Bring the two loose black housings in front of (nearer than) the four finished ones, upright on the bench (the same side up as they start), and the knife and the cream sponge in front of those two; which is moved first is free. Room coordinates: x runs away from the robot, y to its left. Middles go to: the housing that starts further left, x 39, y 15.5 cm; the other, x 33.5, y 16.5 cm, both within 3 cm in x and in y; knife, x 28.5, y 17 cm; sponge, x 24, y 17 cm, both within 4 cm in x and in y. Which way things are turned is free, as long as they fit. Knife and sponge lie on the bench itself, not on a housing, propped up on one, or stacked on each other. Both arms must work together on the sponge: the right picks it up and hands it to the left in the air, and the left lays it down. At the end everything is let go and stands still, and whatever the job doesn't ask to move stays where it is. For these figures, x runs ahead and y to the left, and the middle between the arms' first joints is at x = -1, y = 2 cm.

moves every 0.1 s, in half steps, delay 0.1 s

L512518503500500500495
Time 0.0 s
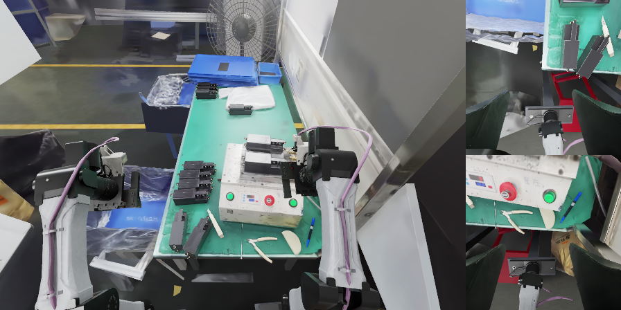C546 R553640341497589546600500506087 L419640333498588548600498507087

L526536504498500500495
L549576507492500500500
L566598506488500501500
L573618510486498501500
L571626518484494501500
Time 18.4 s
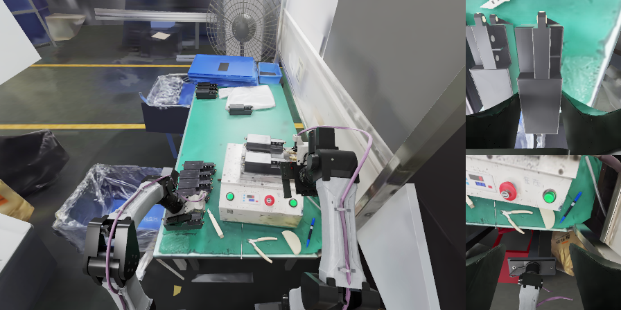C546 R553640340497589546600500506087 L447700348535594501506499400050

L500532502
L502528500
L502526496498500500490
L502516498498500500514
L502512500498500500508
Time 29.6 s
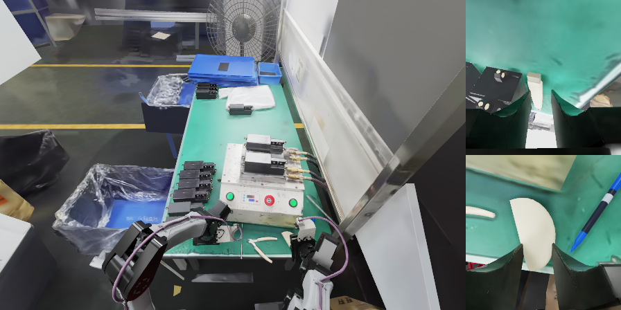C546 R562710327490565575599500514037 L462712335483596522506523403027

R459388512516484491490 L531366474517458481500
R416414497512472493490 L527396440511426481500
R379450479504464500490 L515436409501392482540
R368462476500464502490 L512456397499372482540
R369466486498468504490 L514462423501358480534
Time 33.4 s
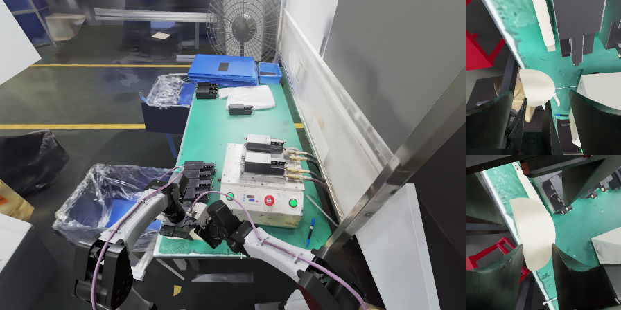C546 R475691330433566534545500589037 L463690334509600499519499598078

L505536490494502502500
L506524494494504502460
L506516492494504502460
L508510496496504502460
L508508496498504502460
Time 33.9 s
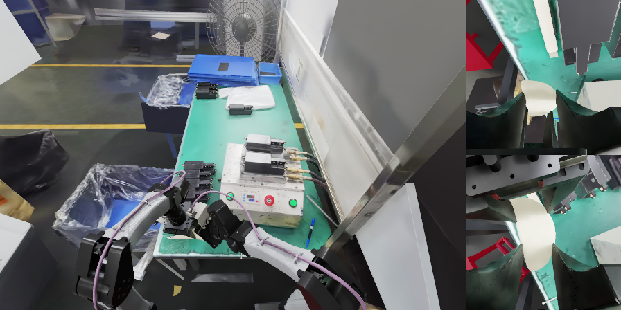C546 R475691330434567535546499589037 L463694334509600498519501598040

L508508496498504502461
L508506496496504502461
L506506498498504502461
R496498500500500502529 L506504498
R496496500502500504529
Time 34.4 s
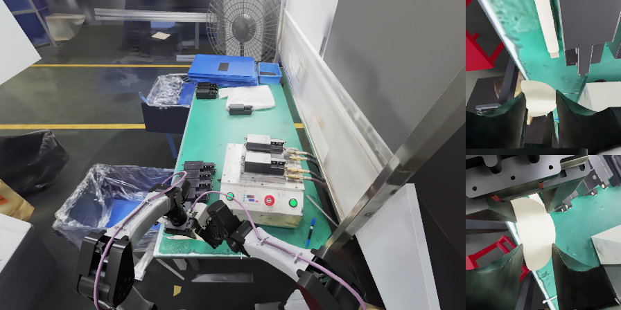C546 R476692330435568534546500589038 L463695333508600497519502598040

R496496500502500504525
L496498502
R504502498 L494496504
R504502498 L494496504
R504502498 L496496504
R522492495 L496496502
R542482492502500500500 L498496502
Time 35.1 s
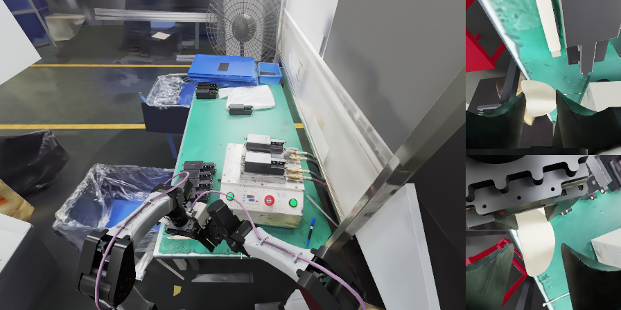C546 R475691330433566534545500589064 L464696333508600496521502598040

R577464485504508502500 L470502494504488500490
R605458486504514502500 L441508483506478500490
R624432491504532500522 L399532460504462500490
R626408499506546502522 L377548447504454500490
R632404500504558500512 L405564455500464500490
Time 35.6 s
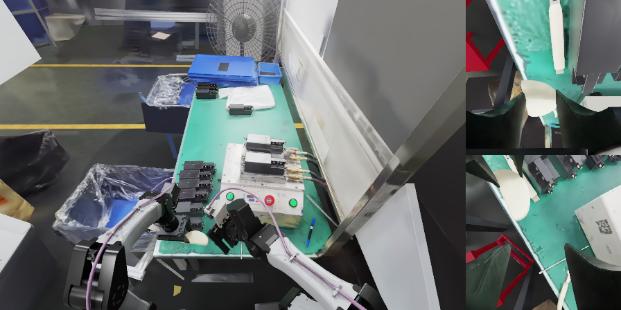C546 R492680326436565541554500584080 L453700330508600499506501600040

R639396508502568498500 L446572471498482500490
R624434503494562492500 L483548485
R606474494487554489500 L493526484
R566500496487534491500 L497512488
R536498504494522496500 L498508492
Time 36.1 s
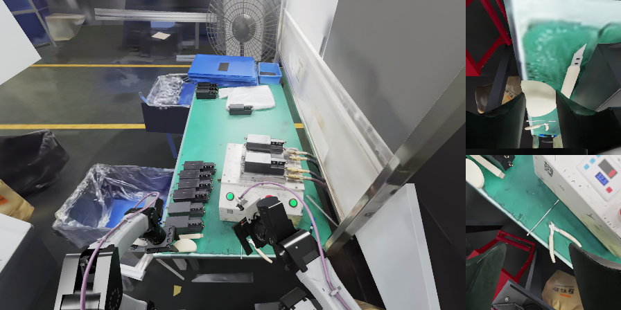C546 R516668322457571556579500561086 L443709326508600500494500600040

R517490511502512500500 L500508492
R512490507502510500500 L500508492
R510492505502508498500 L500506492
R510492505502508498500 L500504496
R508494506500506498500
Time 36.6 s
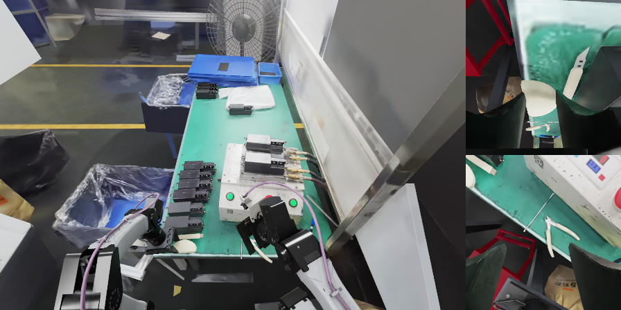C546 R518668322460572557582500557086 L443710325508600499494501600040

R506496504
R504498502
hold
hold
hold
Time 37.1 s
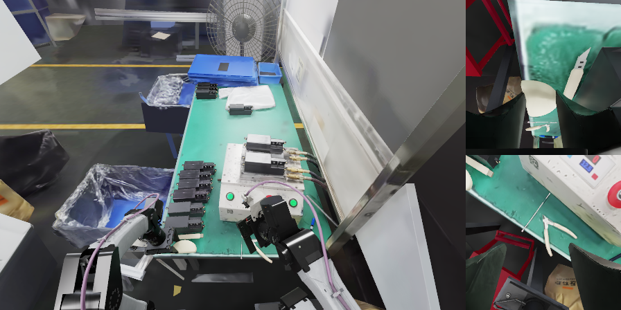C546 R519667323462572558583499555086 L443710325508600499494501600040

hold
hold
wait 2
L500508500
L500518500
L500522498
